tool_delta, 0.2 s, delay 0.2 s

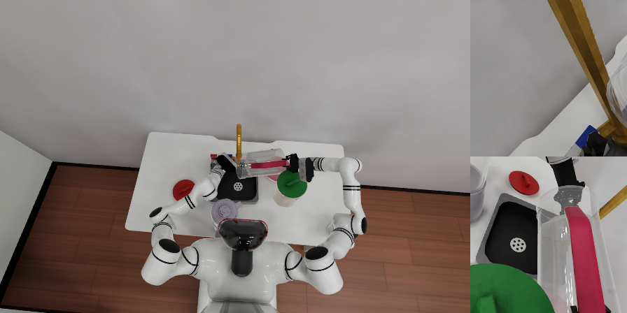R 236 1087 467, -57 74 36, -9 -49 87, 26. L -54 1179 530, 18 66 73, 67 47 -58, 5. Camera 1345, 0 91 42, 100 0 0

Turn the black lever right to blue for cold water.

R501501499500501500474 L505506502501499503499
